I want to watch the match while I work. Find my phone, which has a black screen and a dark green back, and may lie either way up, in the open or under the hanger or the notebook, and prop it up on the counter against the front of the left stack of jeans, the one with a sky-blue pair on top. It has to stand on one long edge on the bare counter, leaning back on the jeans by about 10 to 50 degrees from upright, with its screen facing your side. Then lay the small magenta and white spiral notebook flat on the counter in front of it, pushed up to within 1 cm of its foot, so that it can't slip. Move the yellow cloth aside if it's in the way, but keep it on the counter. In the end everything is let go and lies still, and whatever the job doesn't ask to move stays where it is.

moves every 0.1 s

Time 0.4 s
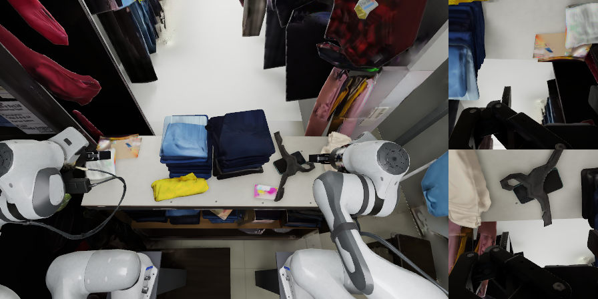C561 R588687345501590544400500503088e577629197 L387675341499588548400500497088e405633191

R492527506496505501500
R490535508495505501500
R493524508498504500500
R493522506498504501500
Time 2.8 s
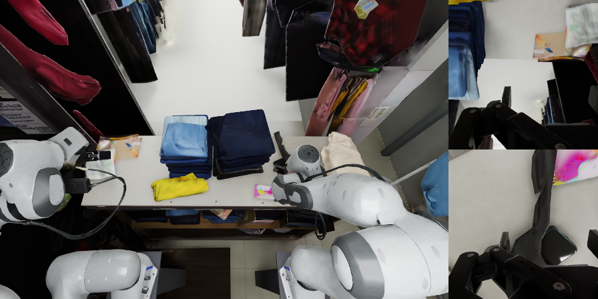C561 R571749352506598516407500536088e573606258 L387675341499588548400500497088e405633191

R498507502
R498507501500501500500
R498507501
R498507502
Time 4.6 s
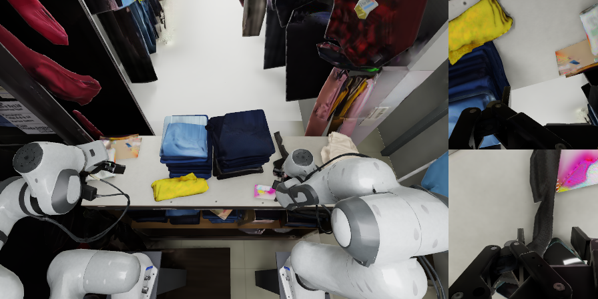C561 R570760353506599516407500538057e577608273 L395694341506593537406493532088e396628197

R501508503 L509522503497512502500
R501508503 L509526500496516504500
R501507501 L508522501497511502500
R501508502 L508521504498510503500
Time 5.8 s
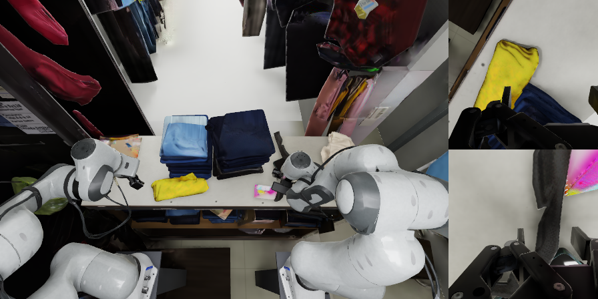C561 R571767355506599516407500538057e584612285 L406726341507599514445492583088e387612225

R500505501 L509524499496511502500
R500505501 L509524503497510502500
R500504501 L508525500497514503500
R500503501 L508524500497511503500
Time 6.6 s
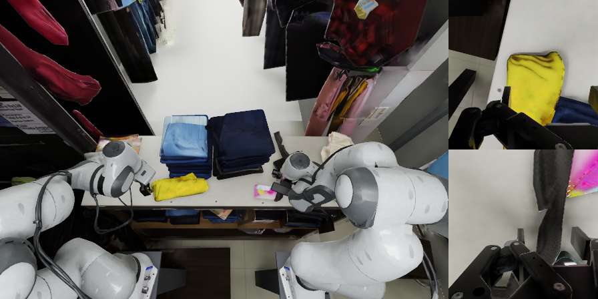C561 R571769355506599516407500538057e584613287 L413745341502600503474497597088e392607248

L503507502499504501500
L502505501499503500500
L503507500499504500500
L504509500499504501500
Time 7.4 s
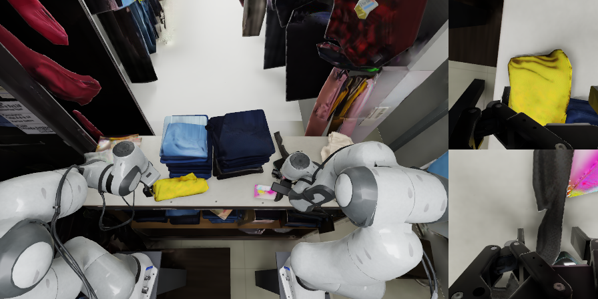C561 R571770355506599516407500538057e584613288 L415750341499600500485500599088e396606257

L502504501
hold
hold
hold
hold
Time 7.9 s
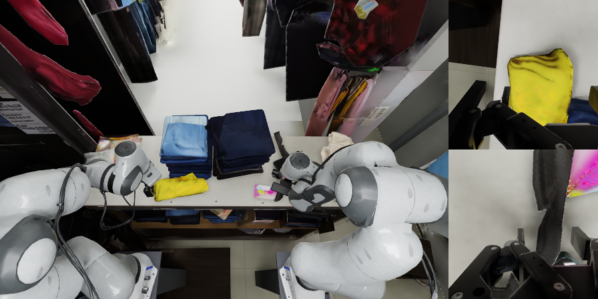C561 R571770355506599516407500538057e584613288 L415751341499600500486500599088e396606257

R500500500500500500460 L500491496501497499500
R500500500500500500460 L500482493501495499500
R500500500500500500460 L501472487501493499500
R500500500500500500460 L502469486502492500500
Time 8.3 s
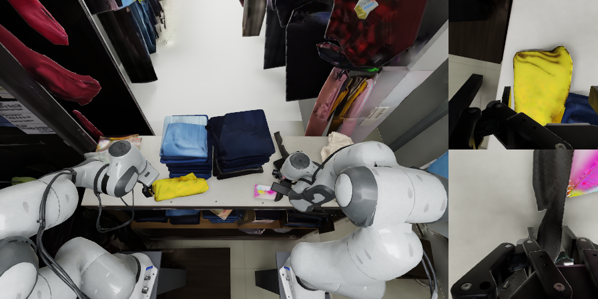C561 R571770355506599516407500538032e584613288 L416743338501600501478499597088e392607247

R500500500500500500467 L509470486502491500488
R500500500500500500471 L513472487502489500488
R501500500500500500471 L522477490502488499479
R500500500500500500471 L528481492503488499488
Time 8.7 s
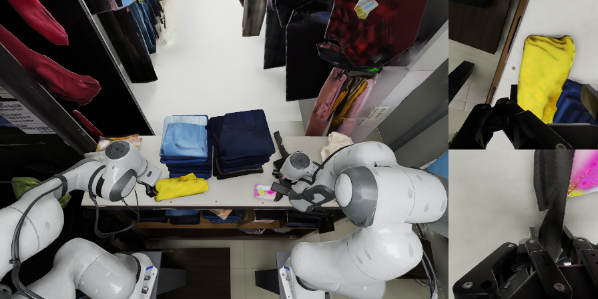C561 R571770355506599516407500538030e584613287 L423732334502600505462496593069e387610233

R500493500 L534492493502488499477
R500487500 L536499495502488500487
R501487498 L525503498502492500488
R504486496 L525506500502493500486
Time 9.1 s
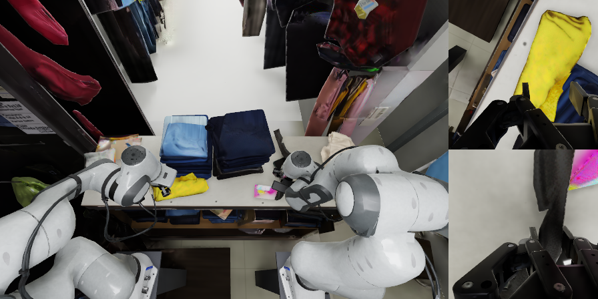C561 R571766355506598516407500538030e583611282 L435731333502600508449494586048e390609234

R506484498 L528508500502491499488
R508482499500501499490 L531510500502492499491
R515488495499504499490 L530512502502492500488
R523494495499505500490 L529512504502490499488
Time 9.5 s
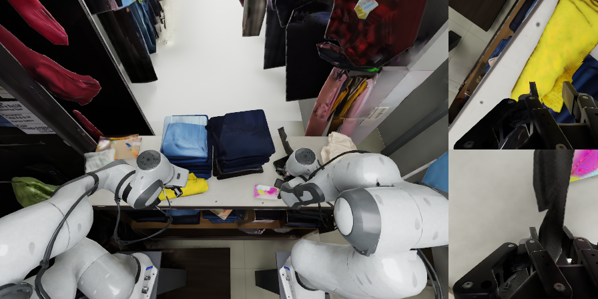C561 R575760355507598516409500541030e580608275 L447735333502599511439492579030e395607240

R528496497499505500490 L532514502502491499491
R530497496500506500490 L531516503502492499487
R532499495500507500490 L528516504502491499487
R537499496500507500490 L529516504502491500488
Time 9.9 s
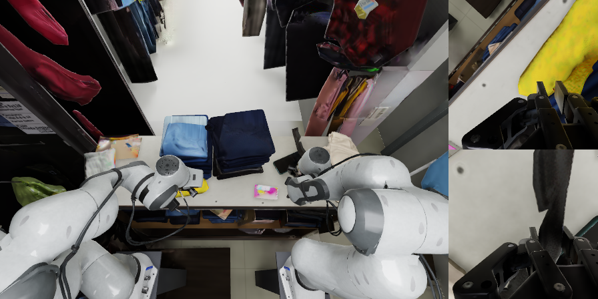C561 R589759355509599515413500550030e581608274 L459741334502599514429491570014e404606251

R536499497500506500490 L528517505502492500484
R535500497500506500490 L527517506502492500488
R535500497500507500490 L525518506502493499491
R535501497500507500490 L524518505502493500500
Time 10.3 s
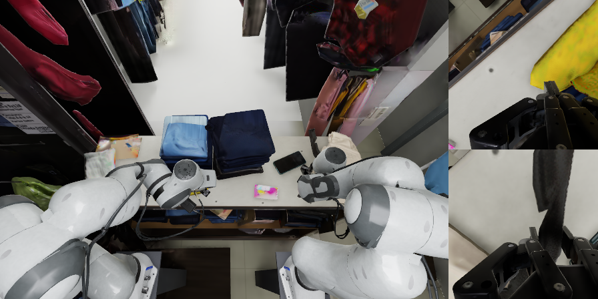C561 R603759354510599514419500558030e585608274 L470748336501599516422491561000e413607262

R535501497500507500490 L523518506502493500500
R534501497500506500490 L522517505502494500500
R530505497500505500490 L523518506502493499500
R527509498500505500490 L523519506502493499500
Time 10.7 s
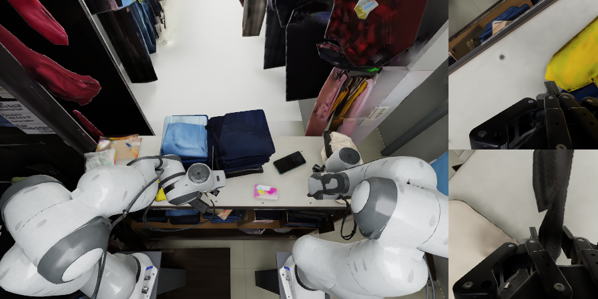C561 R616760353511598513424500566030e589609276 L479755339500598519416490553000e420610272

R517515499500503500490 L521517506501494499500
R508519500 L517515505501496500500
R499515500 L507507503
R500510500 L503502500
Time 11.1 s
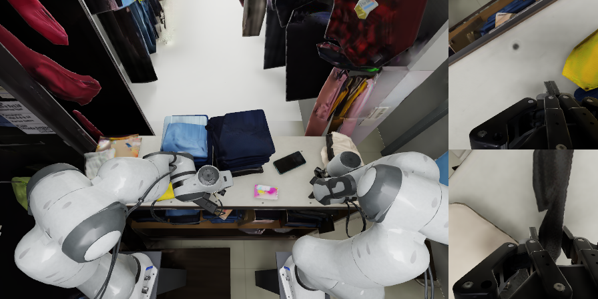C561 R619767353511599513425500567030e595612282 L484760340499598520413489549000e424613279

R502502501500501500519
R500501500500501500519
R500500500500500500519
R499500499500500500512
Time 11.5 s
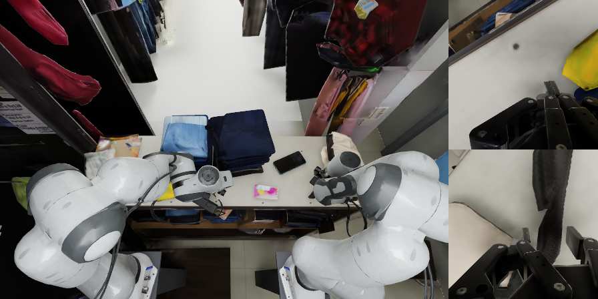C561 R620767353512599513426500567047e595613283 L484760340499598520413489549000e424613279

hold
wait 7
R500499500
hold
R500492500500500500507
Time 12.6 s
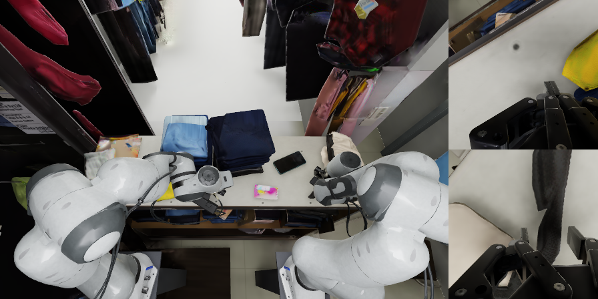C561 R619767353511598513426500567050e594612282 L484760340499598520413489549000e424613279

R500486500499500500507
R501477499499500500538
R500476499499500500532
R499479499500500500530
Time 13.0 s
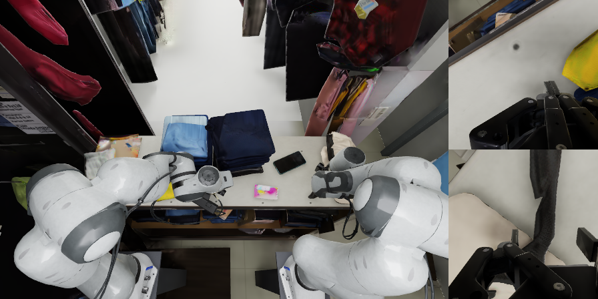C561 R620758353512598513426500567073e589609275 L484760340499598520413489549000e424613279

R499487499500500500520
R500490499500499501511
R500491499
R500490500
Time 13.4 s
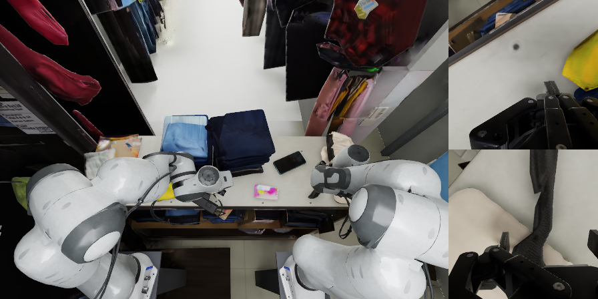C561 R620754353511599513426500567088e585608271 L484760340499598520413489549000e424613279

R499491500
R500493500
R499493500
R499492500
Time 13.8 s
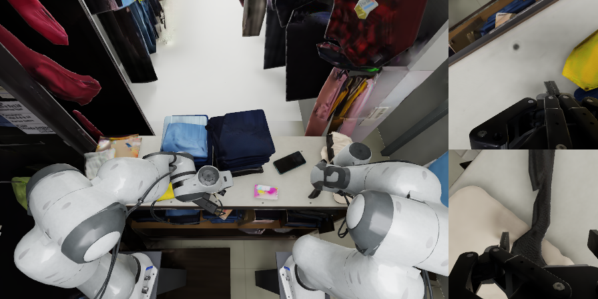C561 R620751353511599513426500567088e583607268 L484760340499598520413489549000e424613279

R500495500
R500498499
R500500500
hold
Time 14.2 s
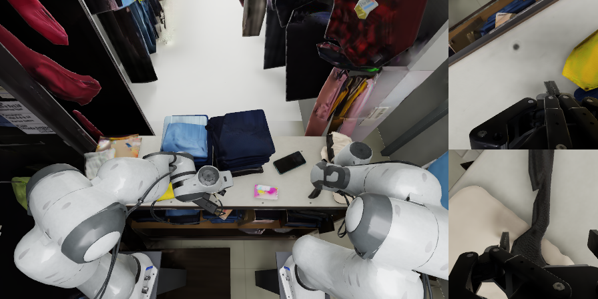C561 R619750353511599513426500567088e582607267 L484760340499598520413489549000e424613279

hold
hold
hold
R499500502500501500500e501500502
R495501509499504503500e504501506
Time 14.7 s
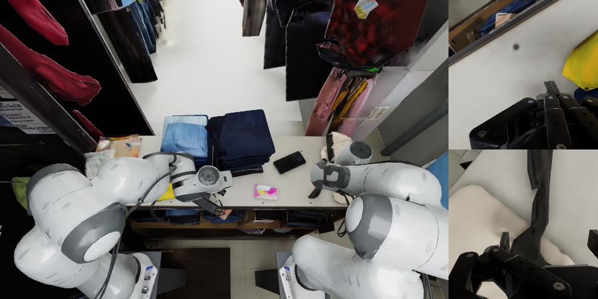C561 R619750354511599513427499568088e583607268 L484760340499598520413489549000e424613279

R488503518498507506500e508503514
R482504527496510508500e511505522
R477505532495512509500e509507527
R472505534494512510500e505509530
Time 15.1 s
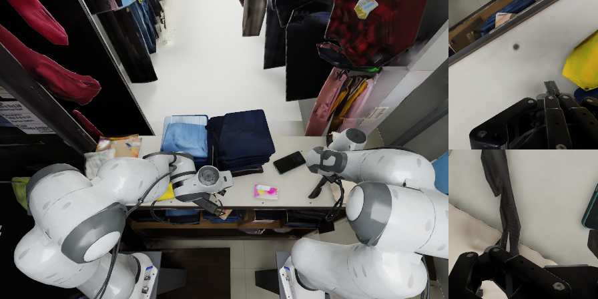C561 R611751364501600506438496578088e585609276 L484760340499598520413489549000e424613279

R467506535494512511500e499510534
R463506534493512509500e492512534
R462504532493511508500e487512533
R465503529493510506500e485512529
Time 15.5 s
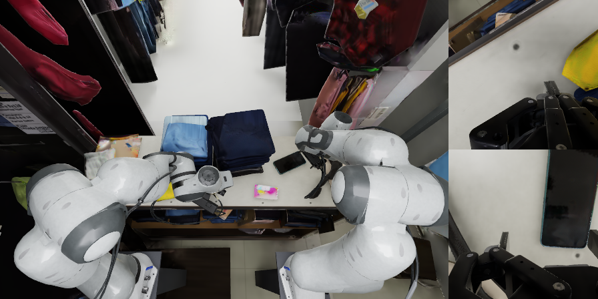C561 R594753377488599497452497588088e582613288 L484760340499598520413489549000e424613279

R470501524494508505500e484511524
R475501518496506503500e486509517
R485500511498503502500e491505510
R496500504e497502504
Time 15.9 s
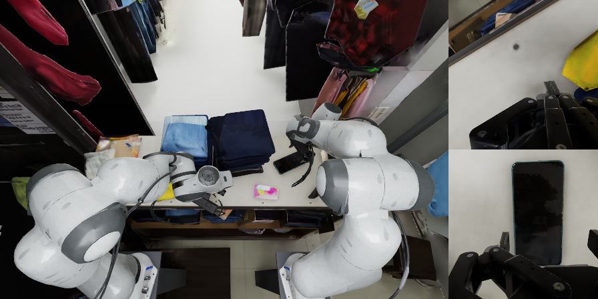C561 R585754383484598493458500591088e577616295 L484760340499598520413489549000e424613279

R502500500
R502500500
hold
hold
R497510497 L499508501
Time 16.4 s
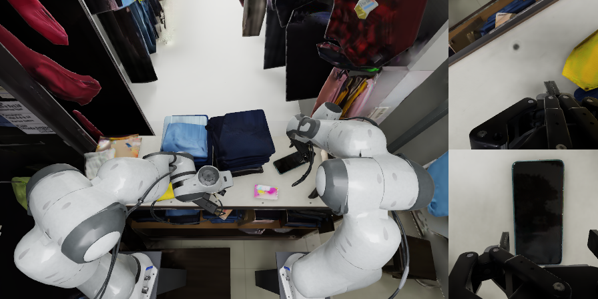C561 R585754383484598493459500591088e577617295 L484760340499598520413489549000e425613280

R492519495 L498515501
R490525495 L496523501499500499500
R490522496 L496524502
R493518497 L485515503499500500500
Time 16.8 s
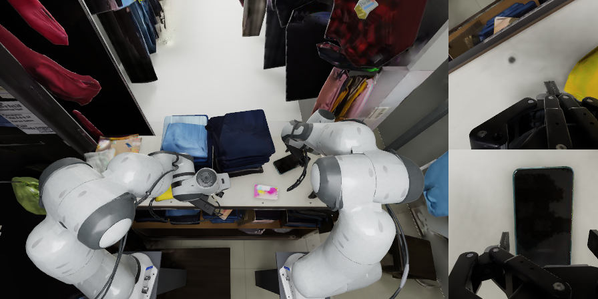C561 R582762380484598492459500591088e575619299 L481768340499598518413490549000e426615284

R495518497 L477508502
R497518499 L469501502
R498516500 L466500501499500499500
R498513500 L466500501
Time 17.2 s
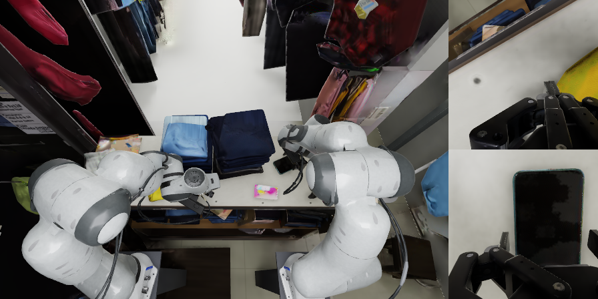C561 R580769379484598492459500591088e574621302 L469769340498598517413490548000e423614284

R499511500 L466500501
R499509501 L467500500
R499507501 L467500501
R499503501 L466499502499501499500
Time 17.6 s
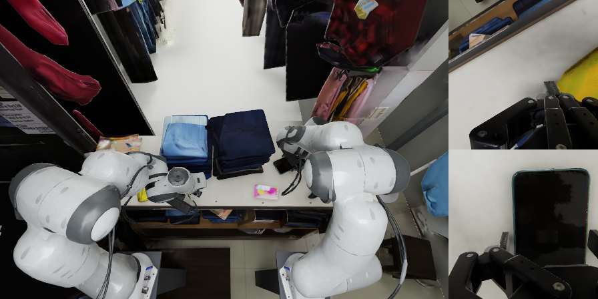C561 R580772379484598492459500591088e574623304 L455769340498599517413490548000e418613283

L466500501
L466500501
L467500500
L467500501
